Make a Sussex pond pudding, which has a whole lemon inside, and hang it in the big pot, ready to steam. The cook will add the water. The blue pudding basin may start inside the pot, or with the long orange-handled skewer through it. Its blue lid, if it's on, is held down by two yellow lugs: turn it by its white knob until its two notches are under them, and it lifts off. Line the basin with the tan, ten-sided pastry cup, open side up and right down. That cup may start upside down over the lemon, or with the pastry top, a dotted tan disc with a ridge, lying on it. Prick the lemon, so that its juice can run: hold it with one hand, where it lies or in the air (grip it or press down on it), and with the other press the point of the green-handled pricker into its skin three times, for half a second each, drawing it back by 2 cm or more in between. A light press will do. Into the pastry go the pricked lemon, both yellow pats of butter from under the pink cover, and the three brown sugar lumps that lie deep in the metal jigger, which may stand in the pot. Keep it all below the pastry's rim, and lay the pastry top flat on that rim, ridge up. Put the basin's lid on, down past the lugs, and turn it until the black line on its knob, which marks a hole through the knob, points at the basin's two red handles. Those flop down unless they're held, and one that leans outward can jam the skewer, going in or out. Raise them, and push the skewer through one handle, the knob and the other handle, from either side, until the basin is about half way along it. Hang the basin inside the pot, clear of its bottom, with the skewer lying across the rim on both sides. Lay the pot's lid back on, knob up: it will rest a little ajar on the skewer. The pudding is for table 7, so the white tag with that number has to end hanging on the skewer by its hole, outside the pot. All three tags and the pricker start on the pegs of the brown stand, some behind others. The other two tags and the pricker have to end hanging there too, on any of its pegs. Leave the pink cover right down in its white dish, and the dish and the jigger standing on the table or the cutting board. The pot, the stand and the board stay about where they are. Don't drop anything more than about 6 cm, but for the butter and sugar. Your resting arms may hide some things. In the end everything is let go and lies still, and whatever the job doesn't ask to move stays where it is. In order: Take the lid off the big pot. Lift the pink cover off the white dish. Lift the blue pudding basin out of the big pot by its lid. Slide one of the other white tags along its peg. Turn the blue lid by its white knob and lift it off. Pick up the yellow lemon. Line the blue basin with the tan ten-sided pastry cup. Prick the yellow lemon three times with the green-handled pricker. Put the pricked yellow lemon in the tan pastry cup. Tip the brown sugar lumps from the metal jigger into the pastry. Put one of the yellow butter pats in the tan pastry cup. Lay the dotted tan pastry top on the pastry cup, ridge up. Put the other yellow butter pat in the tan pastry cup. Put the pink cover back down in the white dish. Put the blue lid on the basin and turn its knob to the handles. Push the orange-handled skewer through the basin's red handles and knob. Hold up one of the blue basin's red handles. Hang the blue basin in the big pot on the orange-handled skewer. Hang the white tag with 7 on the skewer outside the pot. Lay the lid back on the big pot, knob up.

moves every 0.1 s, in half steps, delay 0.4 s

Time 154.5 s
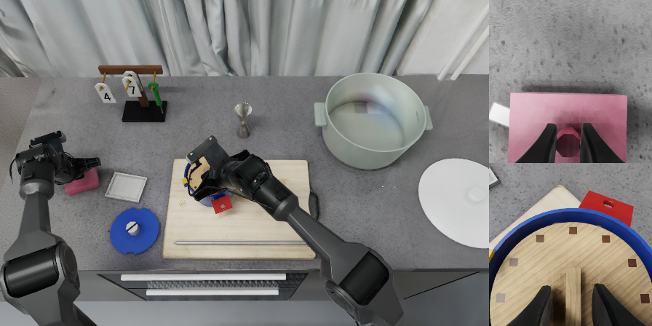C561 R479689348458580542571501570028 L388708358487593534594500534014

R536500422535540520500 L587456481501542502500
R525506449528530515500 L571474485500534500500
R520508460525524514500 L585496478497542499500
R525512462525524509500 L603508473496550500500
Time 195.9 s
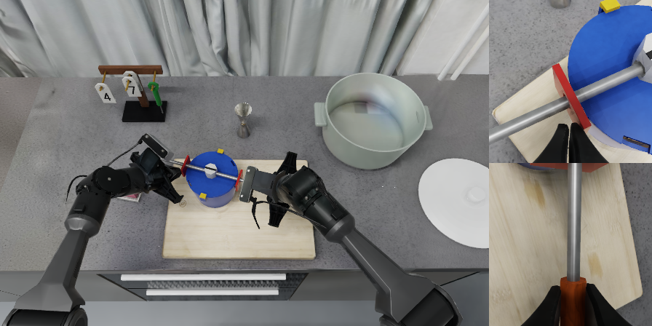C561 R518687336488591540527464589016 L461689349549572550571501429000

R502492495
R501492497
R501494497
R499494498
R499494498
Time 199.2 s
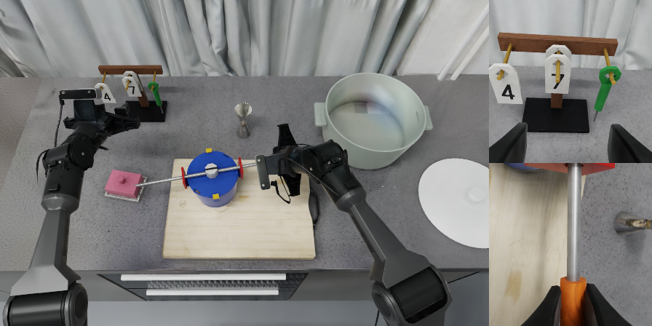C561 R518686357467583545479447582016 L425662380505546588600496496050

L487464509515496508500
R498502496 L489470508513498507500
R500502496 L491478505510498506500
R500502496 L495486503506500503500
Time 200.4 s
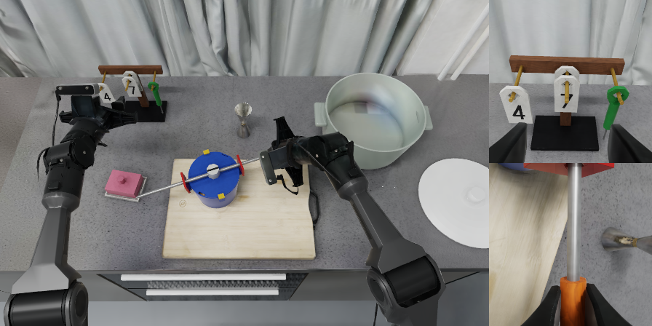C561 R517687360462582543471445579016 L424658382503540591600500497050

hold
hold
hold
hold
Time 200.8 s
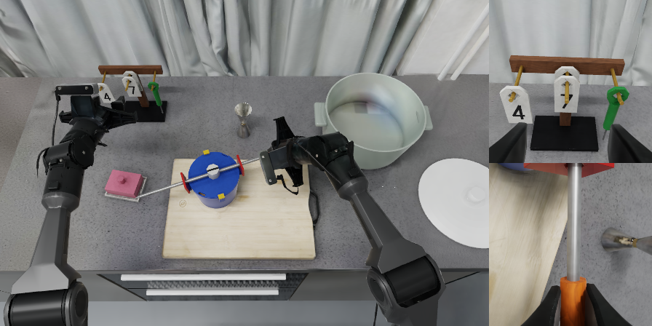C561 R517687360462582543471445579016 L423658382502540591600500497050

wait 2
R497498499501502502535
R497498499501502502535
R501500502502500499525
R505506504501500497507
R504508503
R504508503
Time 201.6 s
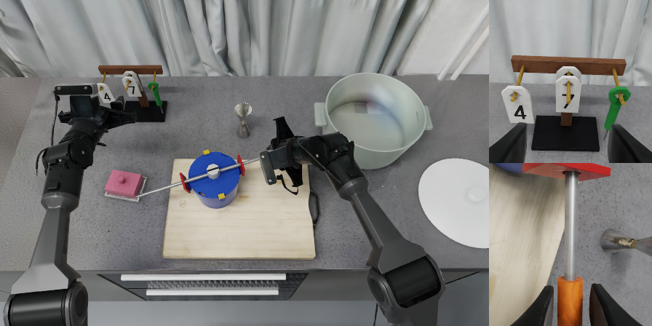C561 R517685359460581543473445579044 L423658382502540591600500497050

R504508503
R509492491498504496500
R511474478495508498500
R504460469490526503500
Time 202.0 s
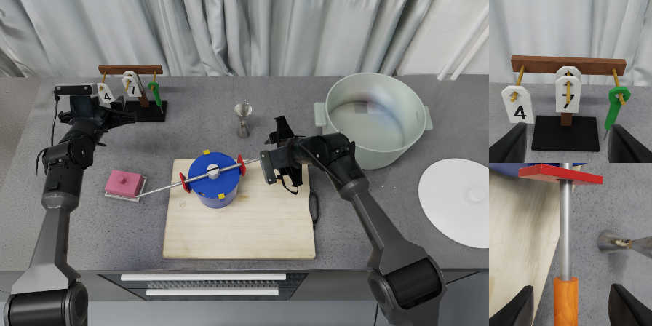C561 R517685359460581544473444579050 L423658382502540591600500497050

R495448460486540507500
R479452459485560515500
R472460463483574520500
R465470468487586527500
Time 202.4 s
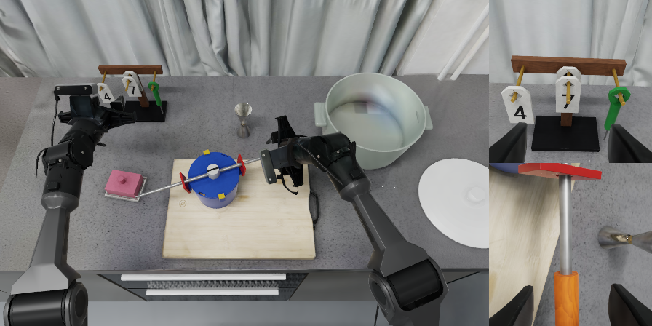C561 R518683358462582544477446581050 L423658382502540592600500497050

R466472473492590531500
R461474477500590538500
R460472480507588544500
R452474478513582552500
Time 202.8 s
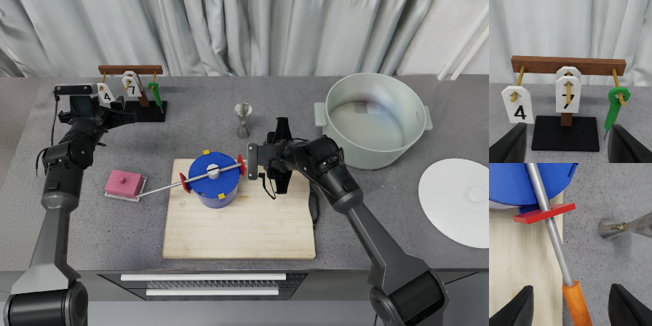C561 R511676351471582549514453587050 L423658382502540592600500497050

R444478475519576558500
R434486469521564561500
R428490466522554563500
R437494470519538553500
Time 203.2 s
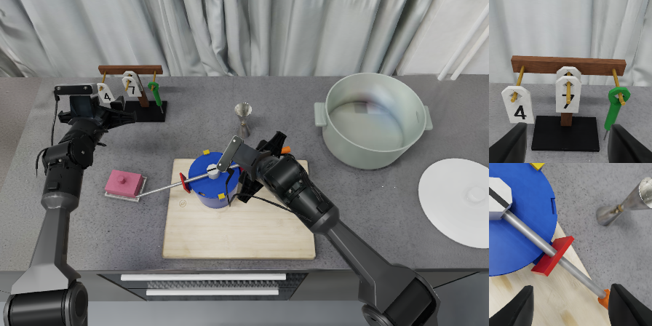C561 R502673345480577560564464568050 L423658382502540592600500497050

R449496475519528544500
R468494485517518527500
R482490496516512517500
R497488506513506504500
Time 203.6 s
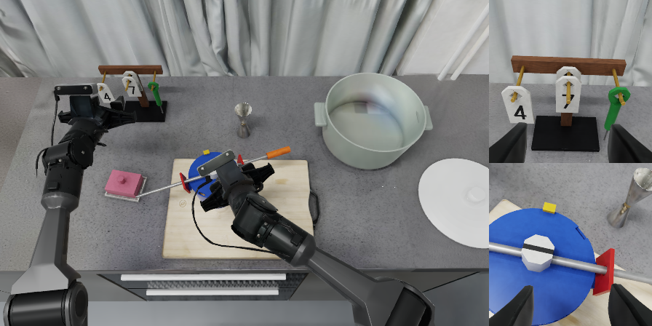C561 R489674337477566572591489540050 L423658382502540592600500497050

R506488512514502497500
R510490515511502492500
R512488514513502491500
R513486516513502491500
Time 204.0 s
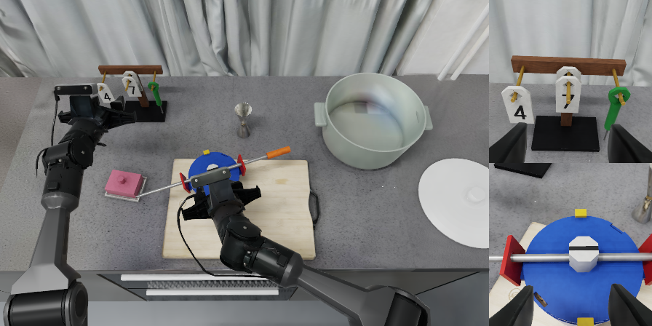C561 R483675333472560575595504532050 L423658382502540592600500497050

R513488516513502491500
R512490514511500490500
R510494511507500492500
R507498505504502495500
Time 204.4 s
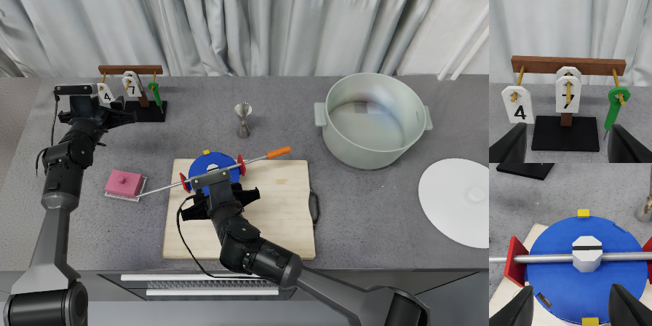C561 R483675333472559576595504532050 L423658382502540592600500497050

R505500502
R503500501
R503502501
hold
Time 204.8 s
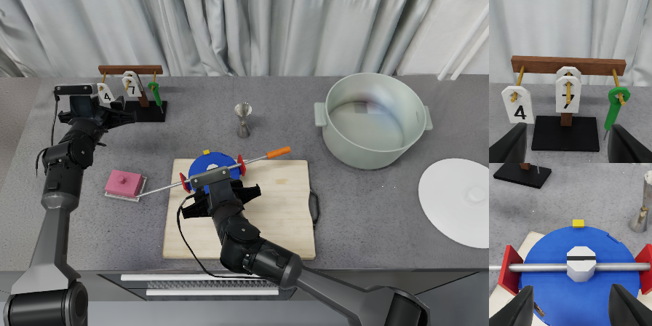C561 R483673334474556578595500532050 L423658382502540592600500497050

hold
hold
R499512519500498500500
R495522539500496500500
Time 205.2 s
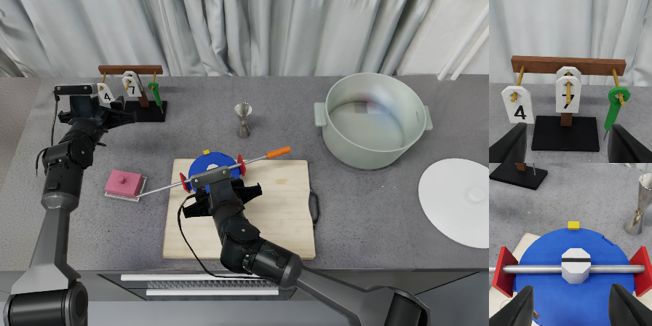C561 R484673335475556579595499531050 L423658382502540592600500497050

R492528549
R489530553500494500500
R487520540499494503500
R485510532500494504500
R484504526501496506500
R485504524501498506500
R488502520501498506500
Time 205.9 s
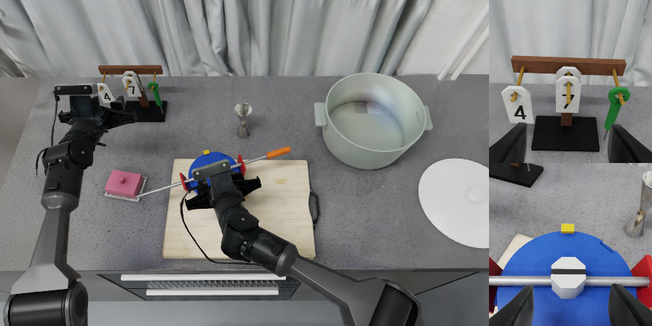C561 R484679342475557578595497532050 L423658382502540592600500497050

R489500517501498506500
R491494514501498506500
R492492511501498506500
R495488507503498505500
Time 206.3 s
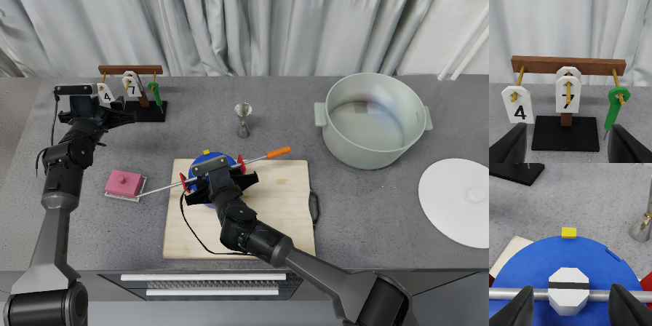C561 R483682345474557578594497534050 L423658382502540592600500497050

R495486507503500505500
R496486505501500506500
R496488505501500506500
R496486505501498506500
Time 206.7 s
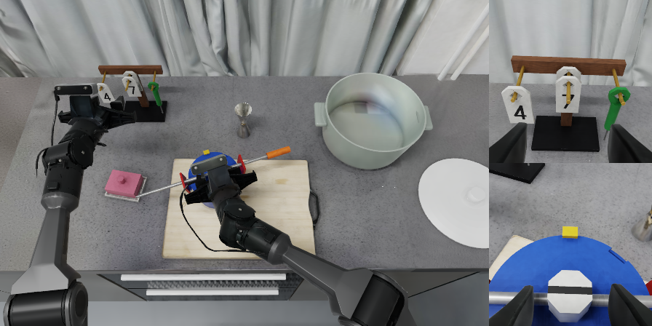C561 R482684347474558577594497534050 L423658382502540592600500497050

R496488505
R497490504
R497494499
hold
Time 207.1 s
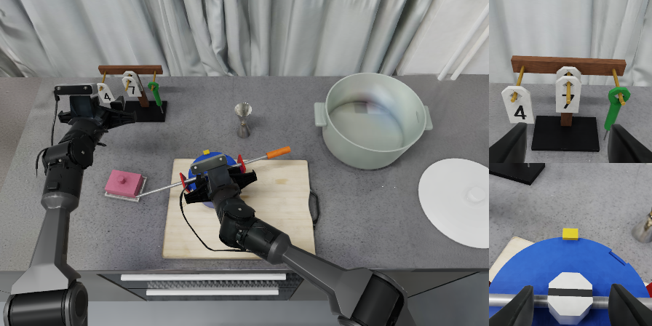C561 R482684347473557578594497534050 L423658382502540592600500497050

hold
R499498498500500500467
R500498500500500500468
R500498500500500500481
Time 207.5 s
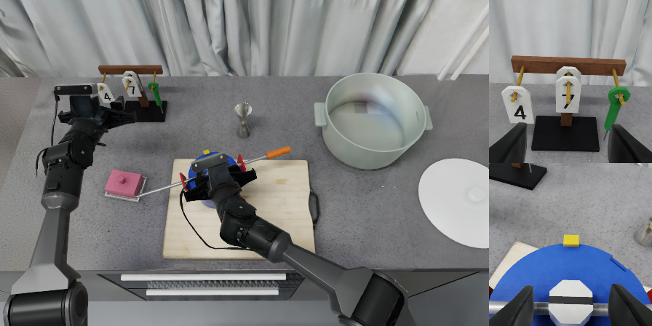C561 R481683348472557578594499534050 L423658382502540592600500497050

R502498499500500500491
R502498499500500500491
R500498500500500500491
hold
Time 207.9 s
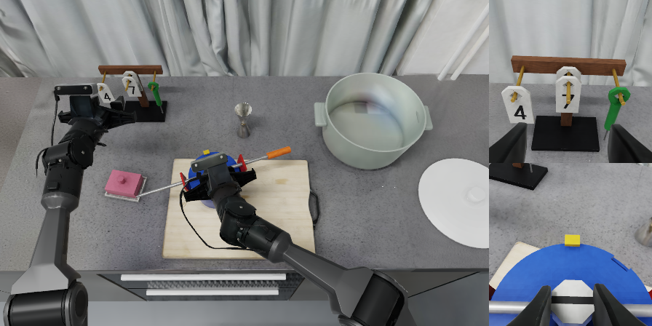C561 R481683348472557578594500534028 L423658382502540592600500497050

hold
R502484499
R504472500
R515460499
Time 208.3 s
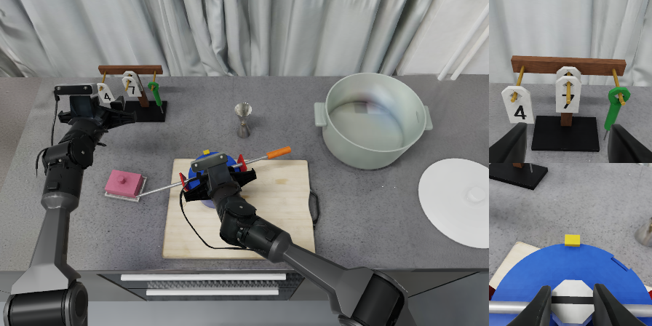C561 R481683348472557577594500534028 L423658382502540592600500497050

R527450500
R552444500
R573436498506500503490
R589430498509498504490
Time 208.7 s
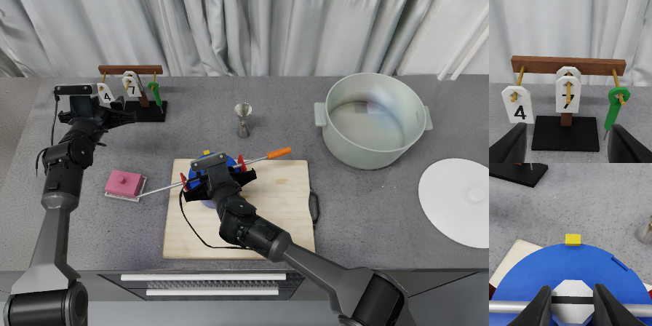C561 R482682347473559576594499534028 L423658382502540592600500497050

R596428497510496506490
R594428498513494507490
R589432497512494510490
R587434498512492510490
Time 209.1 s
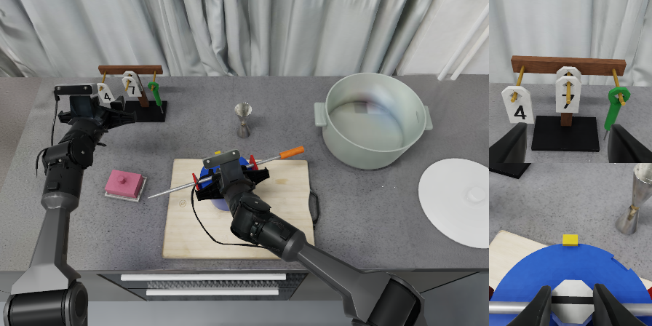C561 R493679346476562575595498532028 L423658382502540592600500497050

R585436498512492510490
R583436499514492509490
R580436501514492509490
R579436504514492509490
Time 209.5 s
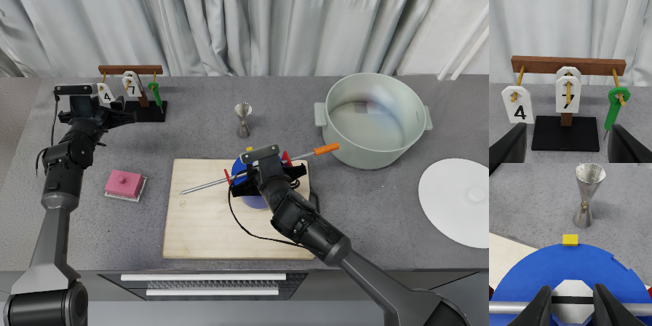C561 R513673344477562575595497531028 L423658382502540592600500497050

R580436506514492510490
R581438508514494510490
R582438509514496510490
R582438511514496510490
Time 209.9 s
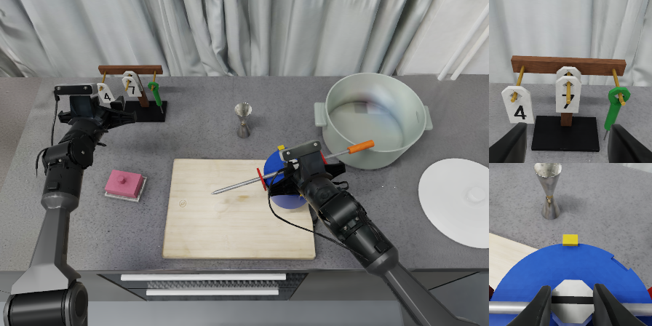C561 R529668343477563574595497532028 L423658382502540592600500497050

R583436513515498512490
R585432516515498512490
R584428519518500513490
R587428520518500513490
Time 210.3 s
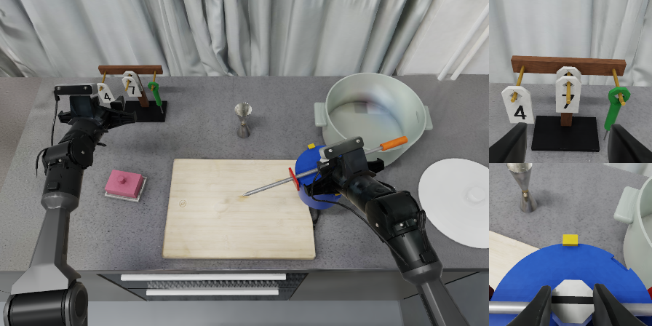C561 R548663340475564573594496535028 L423658382502540592600500497050

R587430520516500514490
R576434521515500515490
R567444524513498516490
R544454529514498518490
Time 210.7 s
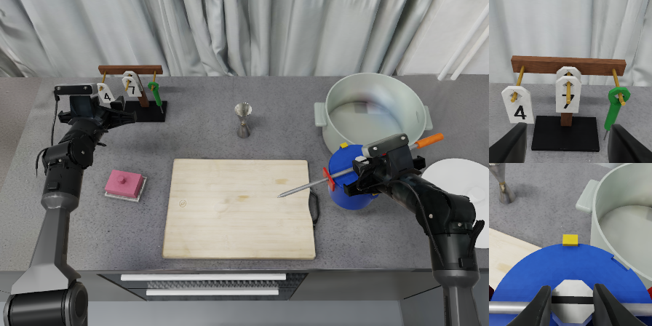C561 R564658338475564573593496536028 L423658382502540592600500497050

R528460533515498519490
R507466535515500519490
R495468534515500519490
R488470533515500519490
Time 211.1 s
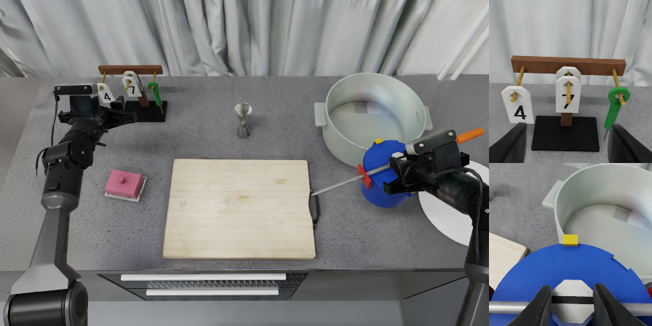C561 R579652336477564574593494535028 L423658382502540592600500497050

R488472533513498520490
R488472533513498520490
R488472533515500519490
R486474530514500518490
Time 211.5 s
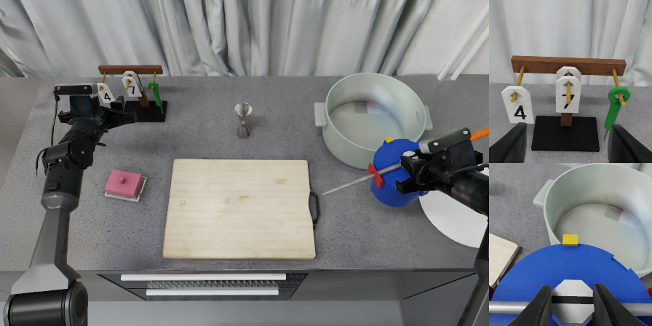C561 R583650336477563574593493535028 L423658382502540592600500497050

R489476522512500514490
R487480514508498511490
R488486506506498508490
R492490502503500505490
R496496500
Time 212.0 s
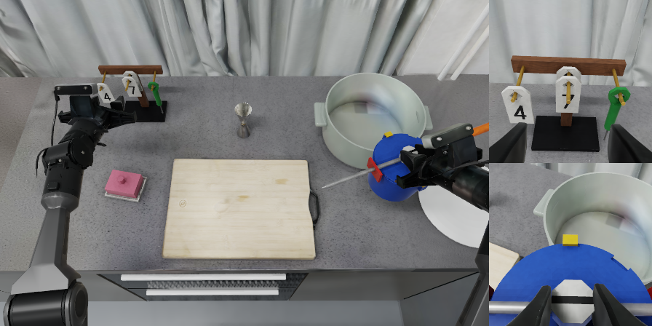C561 R583649339474560576594496535028 L423658382502540592600500497050

hold
hold
hold
R500498522 L490524512508494503500
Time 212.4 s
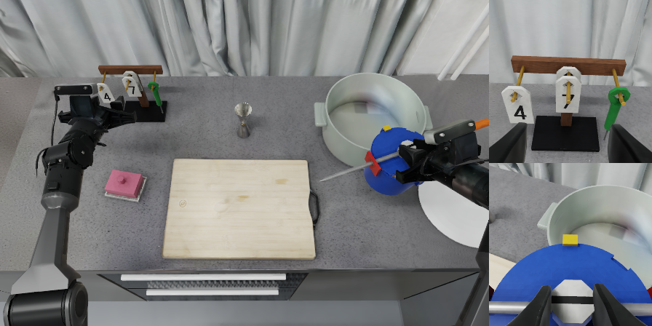C561 R582647341472557577594499535028 L423658382502540592600500497050

R504496543501498502490 L481548524515488503500
R508496568 L483588532524482508500
R509502552 L493576526519488506500
R506502529 L499552516511498503500
R505500536 L499566519518502504500
R506496558 L508578516525510500500
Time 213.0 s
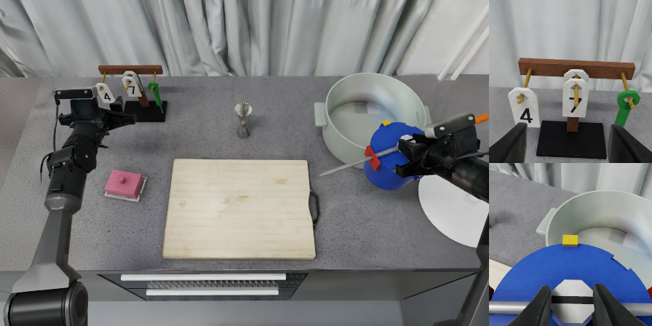C561 R582646346470556577593500536028 L420662384497533594600501503050

R508496579 L524596512528520497500
R510498587 L527580504519518497500
R511496587 L523548501515514499500
R511490582503502494490 L513520500511508499500
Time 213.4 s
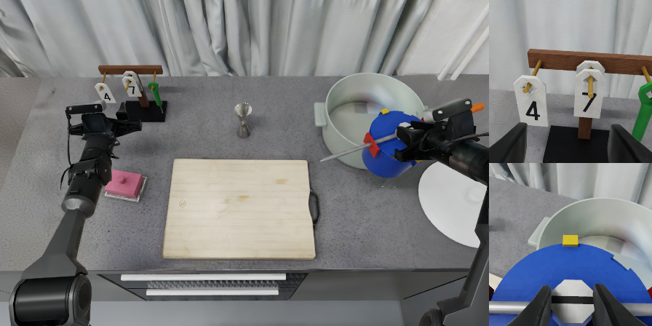C561 R583647354469556577593501536028 L419673387493523597600503507050

R510486576503502494490 L509510500506504499500
R507490557503502494490 L504508500
R503494541503502494490 L502512499
R502504521505502493490 L502512499
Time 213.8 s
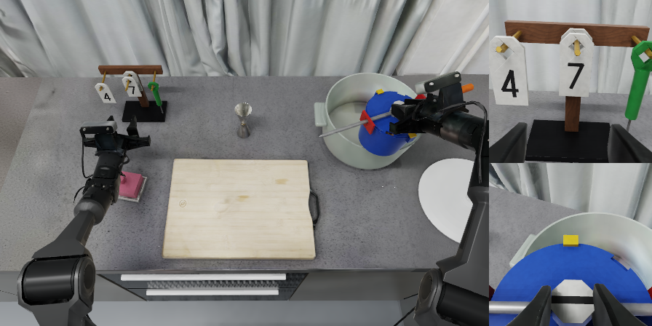C561 R584649369469557576593503536028 L422683387500515599600501500050

R501510511505502493490 L502512499
R502518504508502494490 L502510499
R504524503510502493490 L502506499
R503526501510500493490
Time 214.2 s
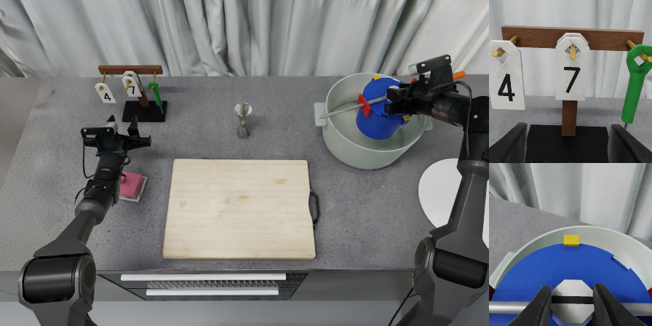C561 R586655382469558575593504536028 L423682387501513599600501499050

R502518499511500492490
R500510500513500491490
R497508499511500492490
R496504497511498492490
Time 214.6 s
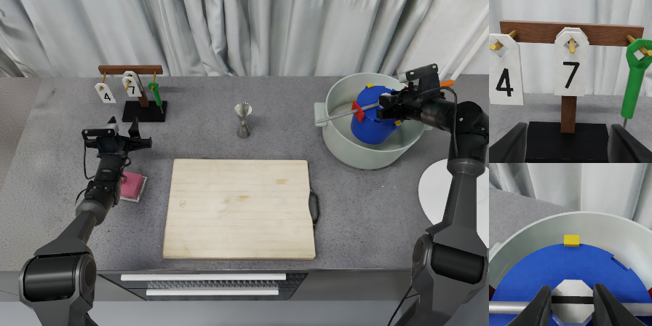C561 R586666385469560574593505535028 L423684387501513599600500498050

R494502497511498494490
R492498493509498495490
R492494489508498494490
R490494485504496495490
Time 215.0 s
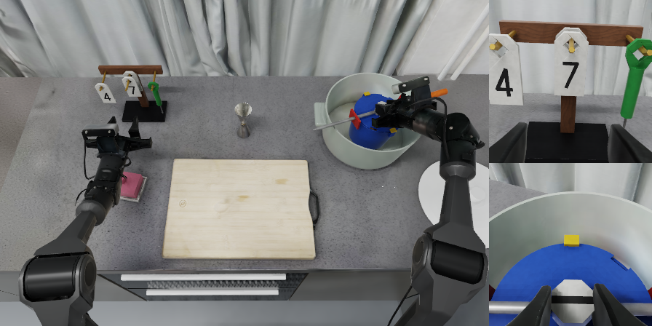C561 R587676387471559575594503534028 L423684387502513599600500498050

R488502481502494495490
R489502479499494494490
R488500477497494495490
R488500477495492496490
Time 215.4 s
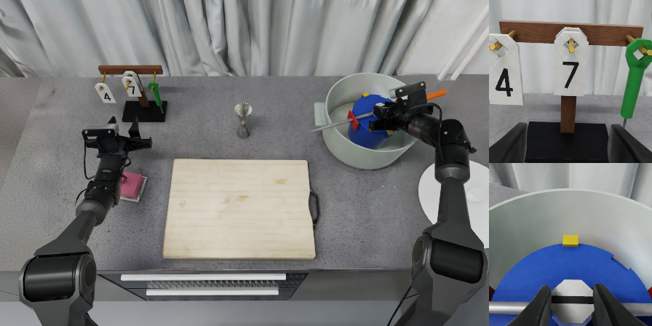C561 R588679389472555579595502533028 L423684387502513599600500498050

R486500478495492496490
R486500478495492496490
R483500477495492496490
R487500480495492496490
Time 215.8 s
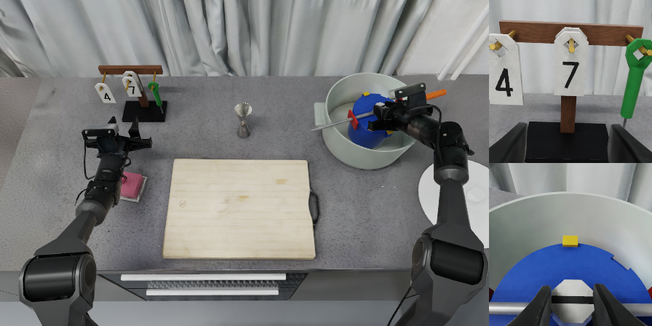C561 R588679389472554580595501532028 L423684387502513599600500498050

R489500483495494496490
R492500489496494497490
R496500493
hold
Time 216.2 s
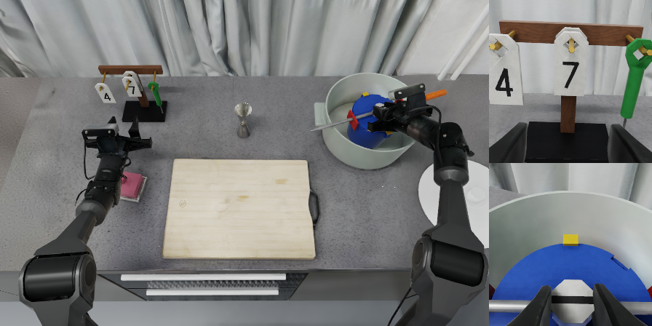C561 R587679388472554579594501533028 L423684387502513599600500498050

hold
hold
hold
R498500501500500500526 L500488518503500501478
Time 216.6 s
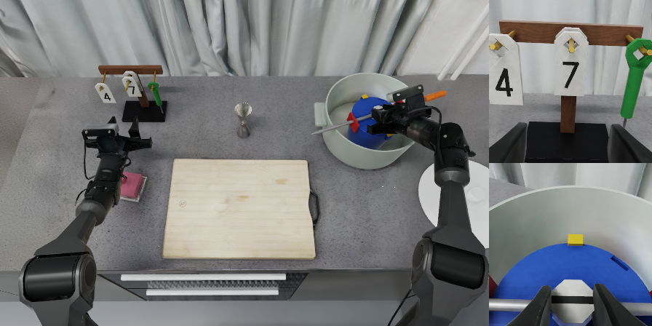C561 R586679387471556578594500535028 L423684387502513599600500498050

R498500501500500500526 L501476536504500500478
R507482483500502500516 L501464554509500500489
R515468468 L503454562509500500500
R515452438500512500500 L506456560509500500500
R516450417499524503500 L506460555507500501500
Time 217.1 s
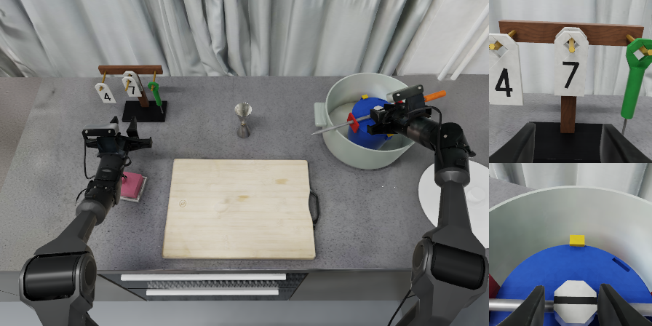C561 R586678386470556578593500536043 L423683388502513599600501498035

R507456401502542504500 L507468548
R503462397506556503500 L504474543
R500474410508558503500 L503478537
R499482428508554503500 L503480532
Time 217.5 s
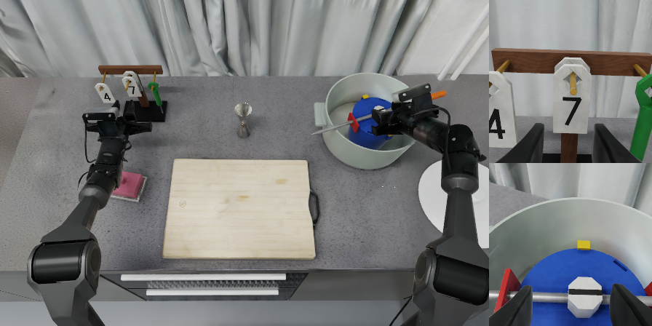C561 R585668377473555579594499533052 L423678399502508600600501498029

R507496458504540500500 L504478529
R512504480504530498500 L505478527
R517510502504518495500 L507476517
R517512516503510494500 L506474508
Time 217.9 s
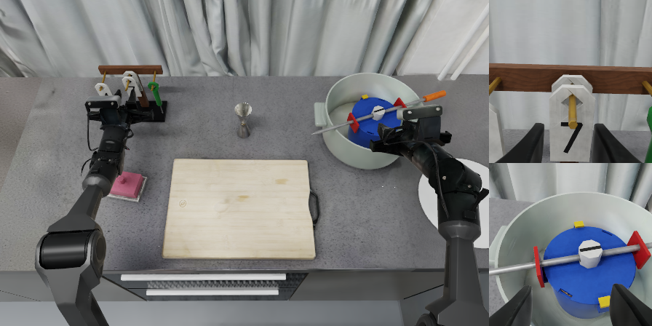C561 R582659358495552585600501506052 L423678406501508600600501499029

R517512523504504491500 L507474501
R516512526504502491500 L506472499
R516512526504502491500 L506472499
R516512526504502491500 L506472499
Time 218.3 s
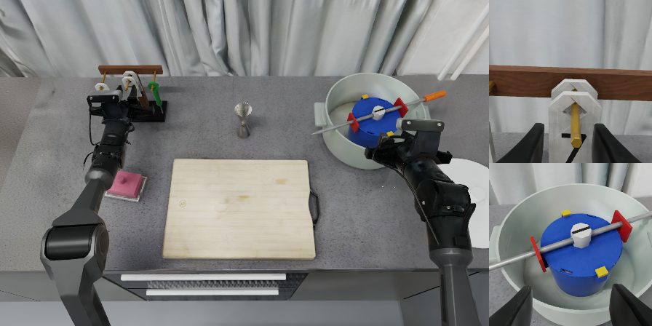C561 R582658353504552585600503493052 L423679409501509600600501499029

R514512522503502494500 L504474498
R508510516 L504478498
R505506509 L501482497
R502500504 L501486497
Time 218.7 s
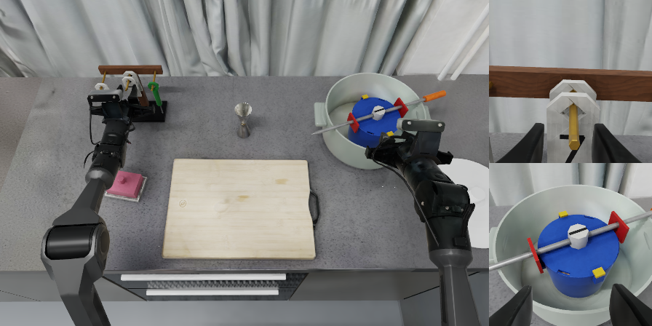C561 R582658353505551586600502493052 L423678410501509600600501499029

L501490497
L500496500
hold
hold
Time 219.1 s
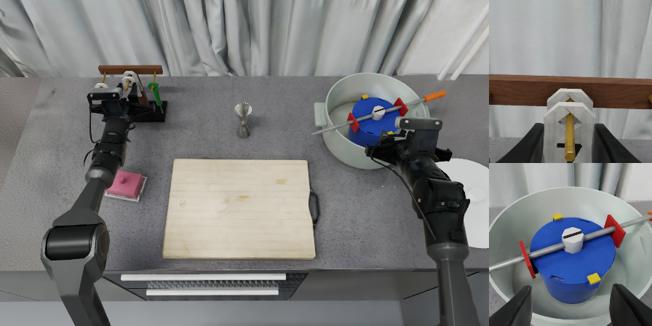C561 R584660356507550586600500493052 L424676410501508600600501499029

hold
hold
L500502500502500499472
L500502500502500499472
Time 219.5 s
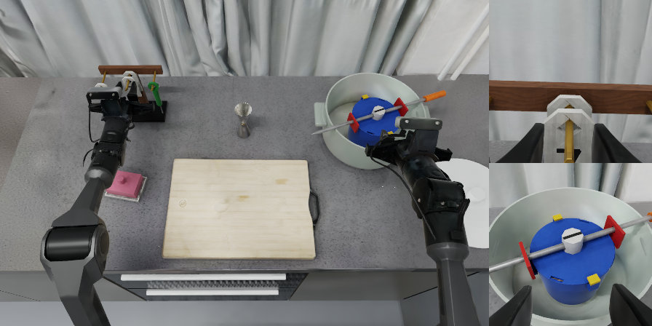C561 R584660356507550586600500492052 L424675410501507600600501499029

L500500500502502499486
hold
hold
hold
L501500497502496499496
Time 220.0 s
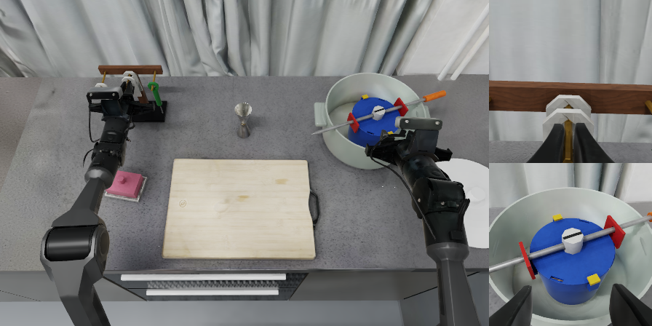C561 R584660356507550586600500492052 L424675410501507600600501499005

L503500494501494497496
L504502491500490500496
L505502488499490498496
L507502487499490498496
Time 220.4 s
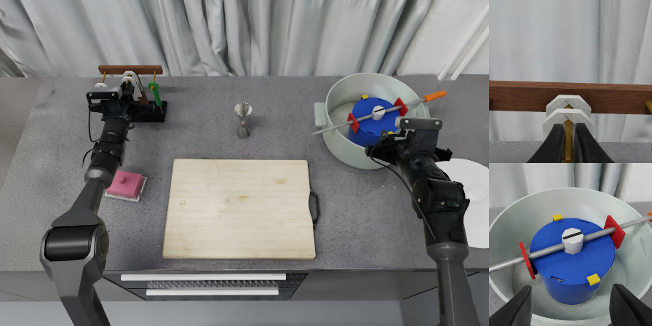C561 R584660356507550586600500492052 L424675410502507600600501498005

L509502486499490498496
L510504486498490501496
L512504485498492501496
L512504485498492501496
